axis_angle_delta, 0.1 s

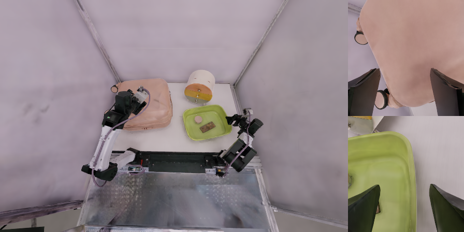R 304 -405 132, 93 27 -25, 21 -95 -22, 64. L 278 275 343, 87 -5 -50, -36 -74 -57, 65. Camera -165 19 969, 49 1 -87, 2 -100 0

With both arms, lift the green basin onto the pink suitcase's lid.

right rotation: -0.87 -0.48 0.02 0.1
left position: -0.5 -2.0 0.3; rotation: -0.62 0.01 0.78 7.2; gripper: 6.4
